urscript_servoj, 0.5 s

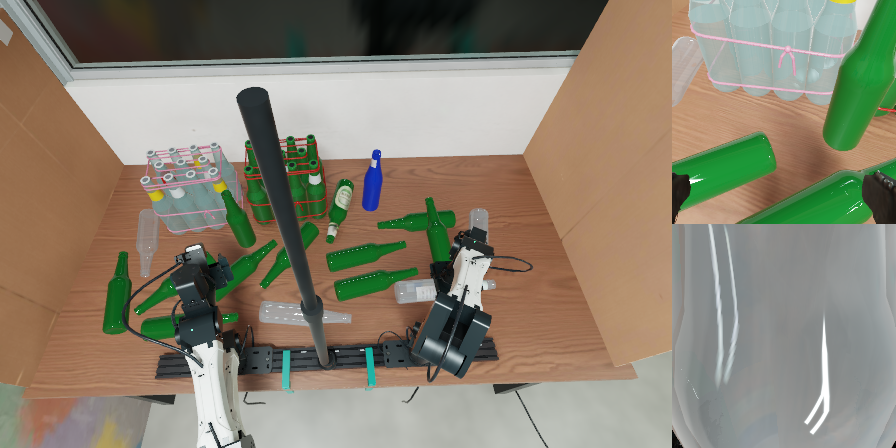R joints -31 68 43 -65 -8 58, 156 -320 104, 6 9 -99, -100 -3 -6, 62. L joints 16 20 26 -32 -1 -1, 215 319 211, 86 28 -43, 30 -95 -1, 90. Camera -200 -23 1008, 55 -1 -84, -4 -100 -1
servoj([-0.5329, 1.1814, 0.7504, -1.1376, -0.1358, 1.0045]) # right
rq_move(84) # right
servoj([0.2745, 0.3413, 0.4468, -0.5564, -0.0243, -0.0117]) # left
rq_move(6) # left

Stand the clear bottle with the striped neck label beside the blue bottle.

servoj([-0.4498, 1.1620, 0.8178, -1.0920, -0.1225, 0.9781]) # right
rq_move(197) # right
rq_move(3) # left
